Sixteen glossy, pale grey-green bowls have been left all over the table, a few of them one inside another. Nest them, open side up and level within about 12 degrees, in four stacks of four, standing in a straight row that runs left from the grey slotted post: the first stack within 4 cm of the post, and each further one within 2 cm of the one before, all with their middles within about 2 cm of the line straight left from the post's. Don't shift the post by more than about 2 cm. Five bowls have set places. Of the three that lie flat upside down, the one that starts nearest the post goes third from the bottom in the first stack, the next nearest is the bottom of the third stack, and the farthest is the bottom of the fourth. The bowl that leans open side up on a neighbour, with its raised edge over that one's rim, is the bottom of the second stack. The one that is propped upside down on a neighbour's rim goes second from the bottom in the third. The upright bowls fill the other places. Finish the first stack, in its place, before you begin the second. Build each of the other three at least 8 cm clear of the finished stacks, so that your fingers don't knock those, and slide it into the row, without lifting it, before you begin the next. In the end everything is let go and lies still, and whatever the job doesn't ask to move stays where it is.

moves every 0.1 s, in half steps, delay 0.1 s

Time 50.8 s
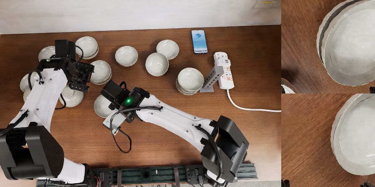C568 R476672299472595516422468553052 L444666331511594531525467591065

R486486502
R491486504
R491488504
R491488504
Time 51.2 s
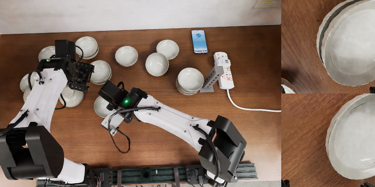C568 R475672299472595516421468553052 L444666331511594531525467591065

R492490503
R496496501
hold
hold
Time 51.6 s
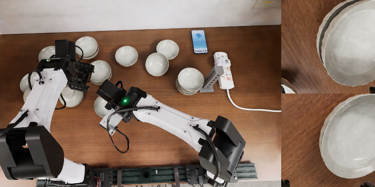C568 R474671299471594516421467552052 L444666331511594531525467591065

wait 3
R495518505502500500494
R489536508502500500494
R483554509
R485568509
